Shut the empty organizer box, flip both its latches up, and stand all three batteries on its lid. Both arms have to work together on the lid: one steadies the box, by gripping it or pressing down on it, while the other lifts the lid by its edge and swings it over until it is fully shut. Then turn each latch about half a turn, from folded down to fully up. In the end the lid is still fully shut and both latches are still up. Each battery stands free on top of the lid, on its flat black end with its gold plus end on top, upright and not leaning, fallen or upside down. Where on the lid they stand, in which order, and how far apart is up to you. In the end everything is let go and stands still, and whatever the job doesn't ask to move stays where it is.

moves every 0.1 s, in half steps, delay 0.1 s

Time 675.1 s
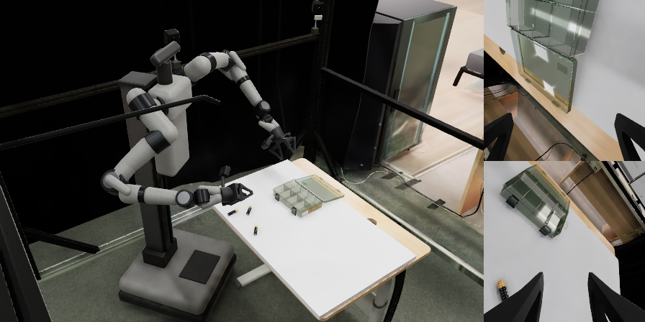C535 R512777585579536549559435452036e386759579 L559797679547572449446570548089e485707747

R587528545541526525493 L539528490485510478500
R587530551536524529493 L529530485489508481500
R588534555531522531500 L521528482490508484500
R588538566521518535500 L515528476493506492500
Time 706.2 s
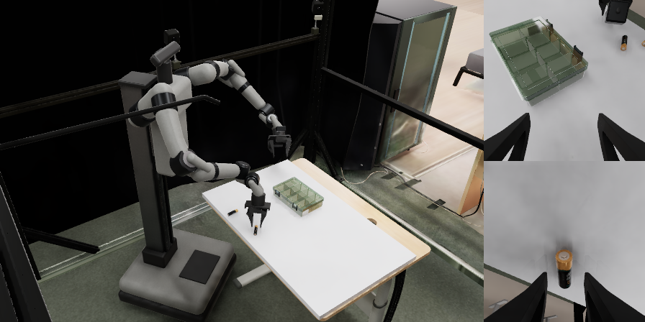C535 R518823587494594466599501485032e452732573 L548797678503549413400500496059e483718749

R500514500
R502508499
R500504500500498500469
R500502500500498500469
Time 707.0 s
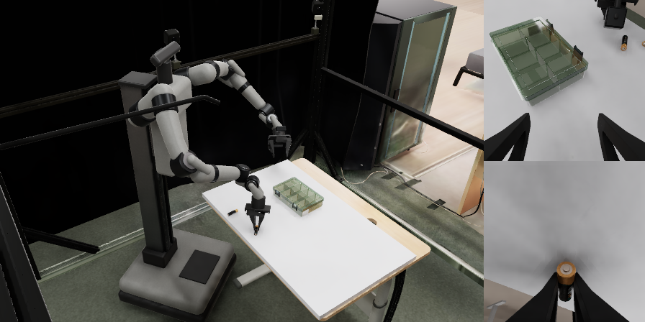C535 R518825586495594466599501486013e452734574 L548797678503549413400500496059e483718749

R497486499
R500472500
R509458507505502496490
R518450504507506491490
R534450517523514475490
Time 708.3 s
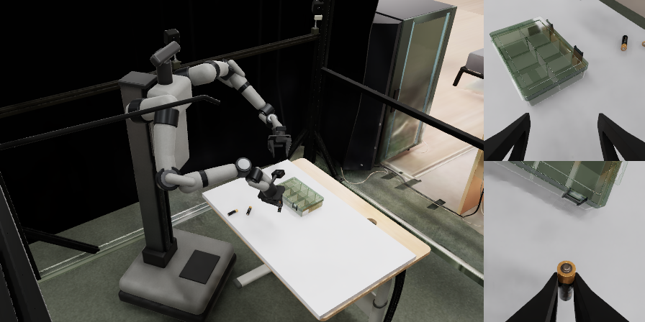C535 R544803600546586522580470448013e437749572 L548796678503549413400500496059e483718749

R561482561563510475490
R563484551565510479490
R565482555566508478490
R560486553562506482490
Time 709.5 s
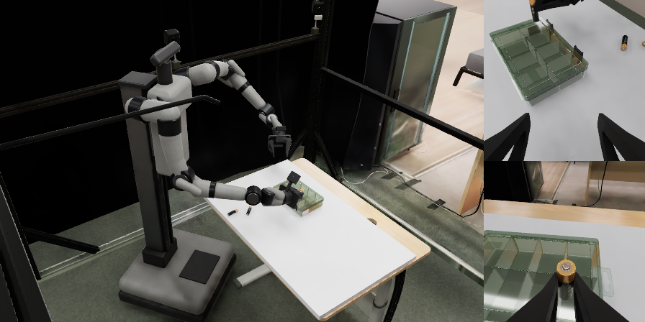C535 R567803618568534565568502427013e445766596 L548796678503549413400500496059e483718749

R503492503
R503494501
R503494501
R502496499
hold
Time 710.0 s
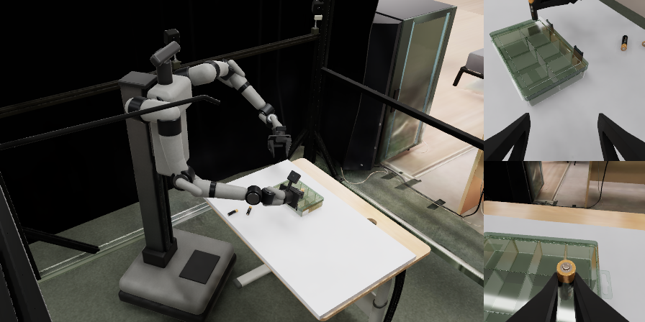C535 R567802618568534565569501427013e445765596 L548796678503549413400500496059e483718749

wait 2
R500510506
R502522510
R502526510
R500524506
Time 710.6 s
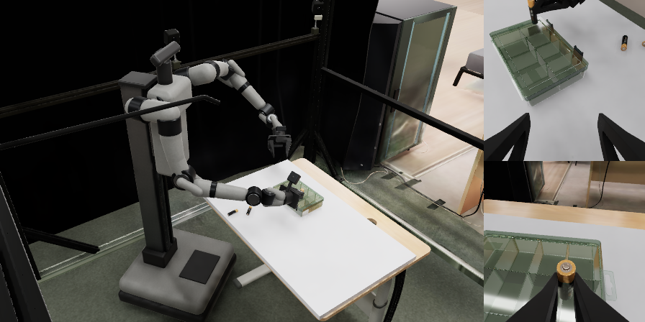C535 R567804620568534565569501428013e446765597 L548796678503549413400500496059e483718749

R503514501
R502512499
R501506497
R501504497
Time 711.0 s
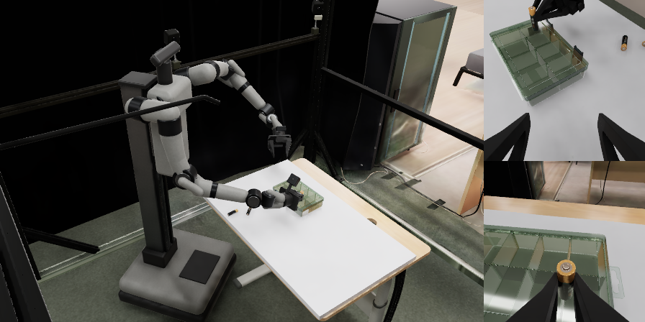C535 R567807620568534566569501428013e447765598 L548796678503549413400500496059e483718749

R501504497498502501523
R499504498498500501523
R499504498500500500519
hold
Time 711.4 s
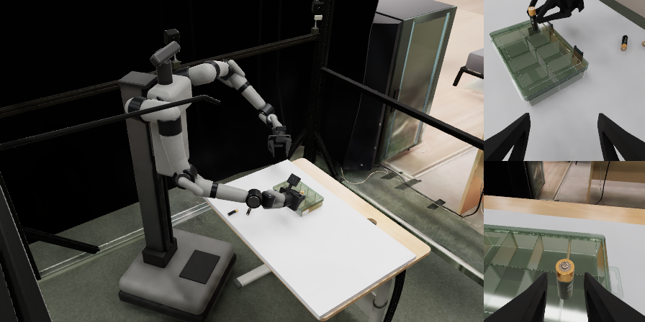C535 R567807620568534565569501428033e447765598 L548796678503549413400500496059e483718749

hold
hold
hold
R493494492
R484488485
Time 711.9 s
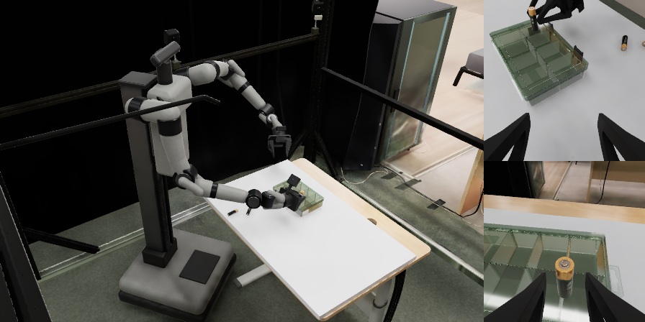C535 R567807620568533565569500428034e447765597 L548796678503549413400500496059e483718749

R469482479484500508500
R451492477466498519500
R426496484448494525500
R408500482436492530500
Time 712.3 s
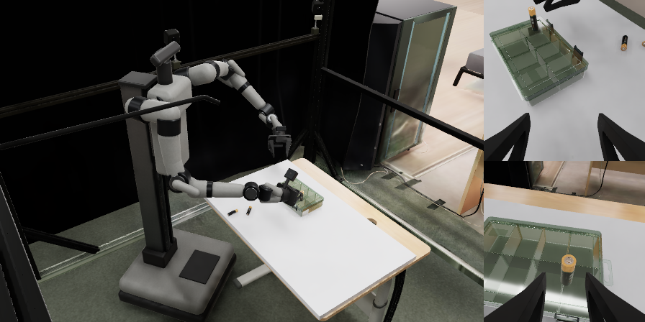C535 R561802617564547560570494429034e441765591 L548796678503549413400500496059e483718749

R399504486435488532500
R405498486436486534500
R407500489437482538500
R409498495439480537500
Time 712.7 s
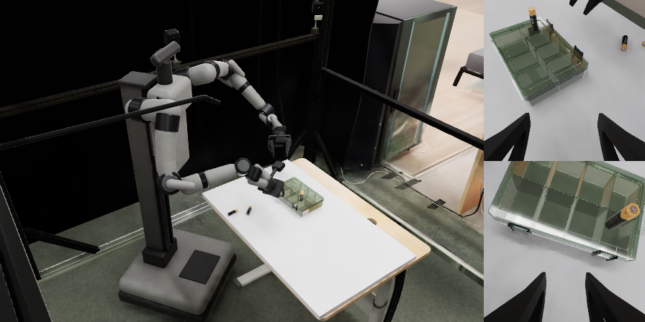C535 R541804618543582537580484442034e437755578 L548796678503549413400500496059e483718749

R413498494442480538500
R414498497444480539500
R430500494452482537500
R443500502458482532500
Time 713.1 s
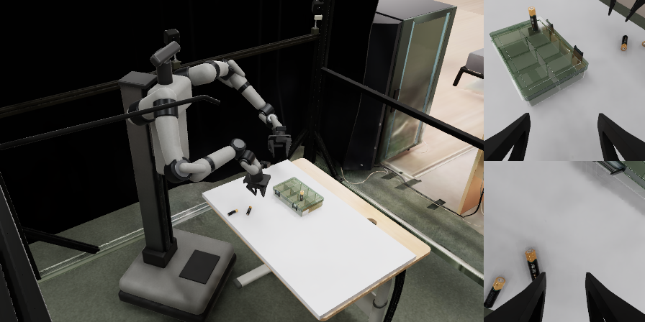C535 R520807619512599504592491462034e448738573 L548796678503549413400500496059e483718749

R464506500468486524500
R477512502478490521500
R492524496489498510500
R496534495
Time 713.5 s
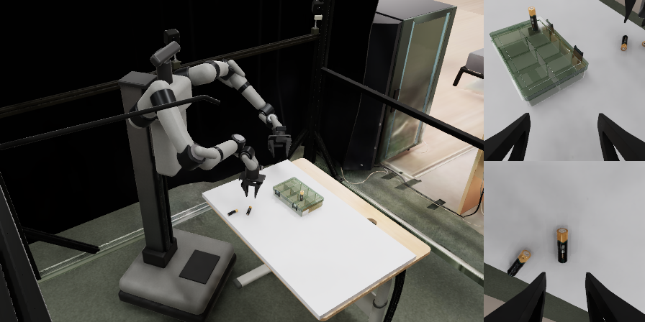C535 R513809619495599485596501472034e458728578 L548796678503549413400500496059e483718749

R496536495
R494532496
R501514502
R503506501
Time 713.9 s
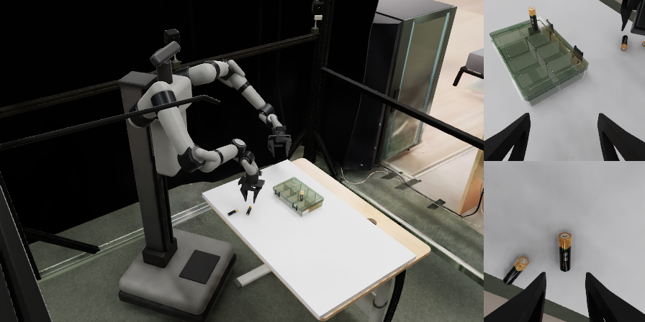C535 R512815618494598484596501471034e458731579 L548796678503549413400500496059e483718749

hold
hold
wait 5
R499516498
R497530499
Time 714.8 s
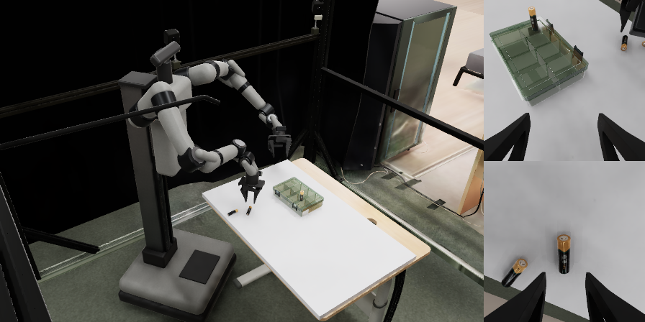C535 R512815618494599484596501472034e458732579 L548796678503549413400500496059e483718749

R493540498
R494542500
R497534499
R497526499
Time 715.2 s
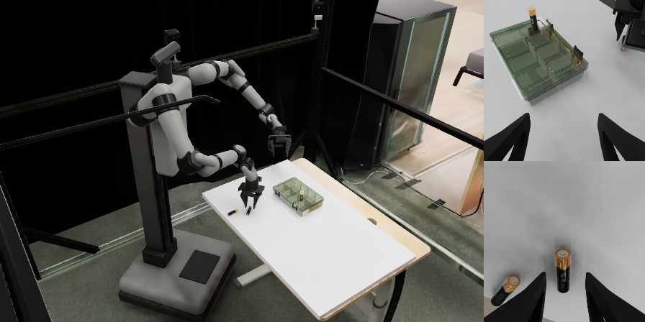C535 R512823617494598484596501472034e457736581 L548796678503549413400500496059e483718749

R498516501
R501510502
R501504502500500500467
R500500500500500500467
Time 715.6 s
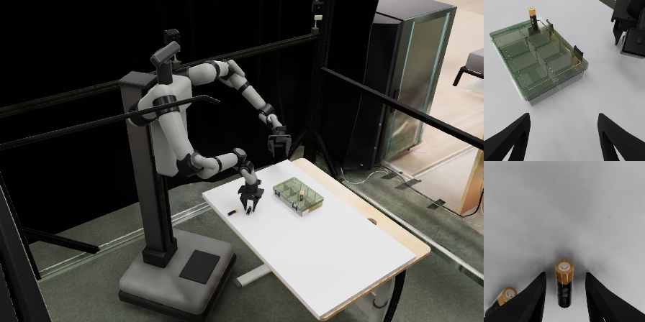C535 R511826617494599484596501472027e456738581 L548796678503549413400500496059e483718749

R500498500500500500481
R500500500500500500488
R500500500500500500488
R500500500500500500488
R500486500
R500472500
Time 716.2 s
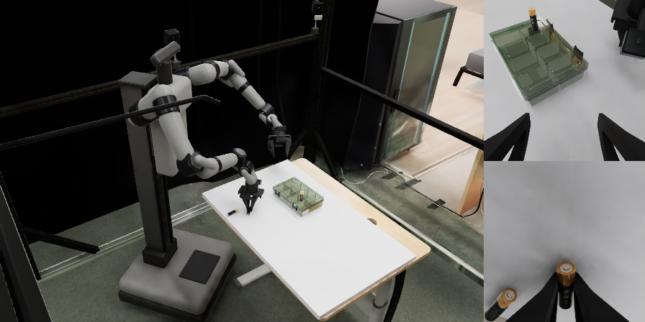C535 R512826617494599484596501472013e456738581 L548796678503549413400500496059e483718749

R507458502503502497490
R515454499505504492490
R526456501522512477490
R544452505538520463490
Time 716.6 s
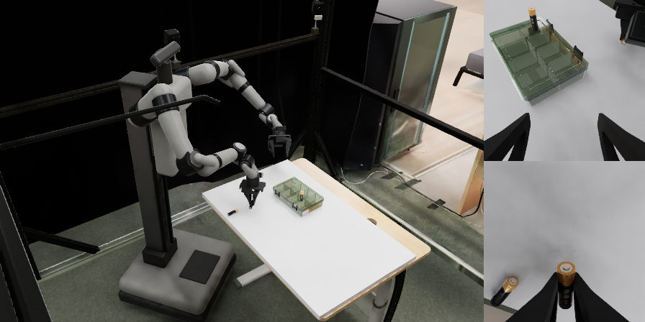C535 R516817620501599489596496471013e454737579 L548796678503549413400500496059e483718749

R544464505545522460490
R532484512545518466490
R535486519549516470490
R544480522552516468490
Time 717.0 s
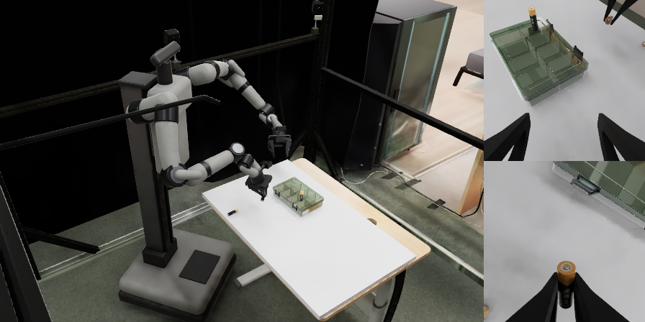C535 R529807621531593518587480454013e440748574 L548796678503549413400500496059e483718749

R549480523554514468490
R546486528555512469490
R551486530556510471490
R557480533557510471490
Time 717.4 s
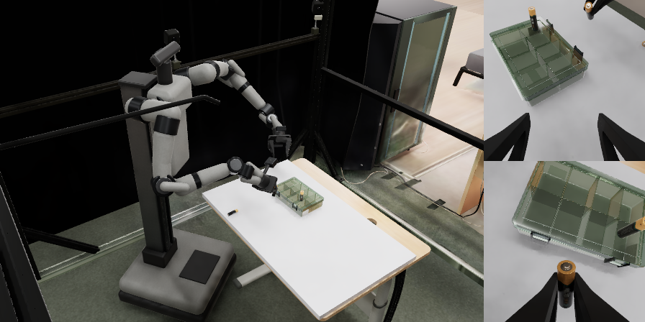C535 R540801624555571544576479439013e429761580 L548796678503549413400500496059e483718749

R561482527560508472490e498554577
R563482528563506473490
R555490529556502478490
R551490528550500480490
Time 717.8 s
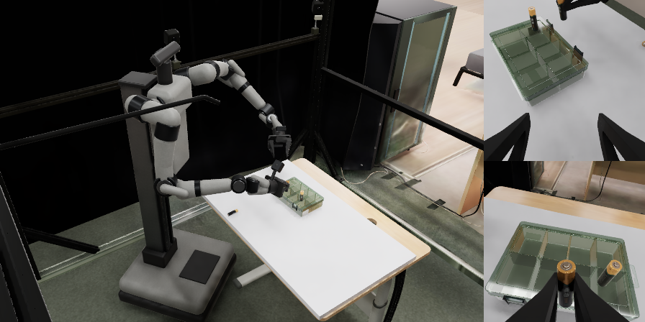C535 R553798627569536562569491428013e430771594 L548796678503549413400500496059e483718749

R537496519531500486490
R524506513515498495490
R512510510508498497490
R506518504
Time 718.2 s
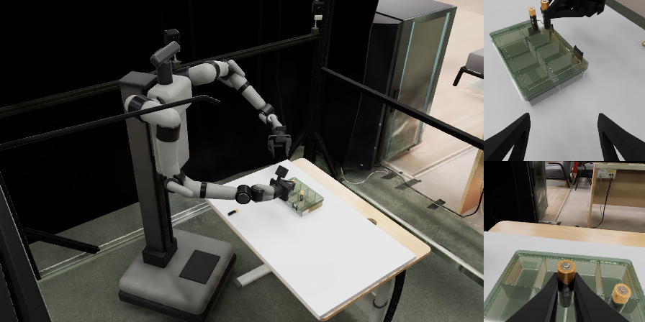C535 R559800630572519567568500427013e435772602 L548796678503549413400500496059e483718749

R501510502
hold
R501496502
R501496502
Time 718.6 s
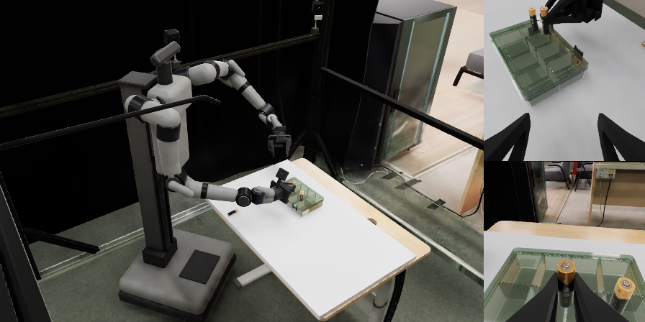C535 R559802630572518567568501427013e436772603 L548796678503549413400500496059e483718749

R501496502
R501496502
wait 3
R501510502
R503520501
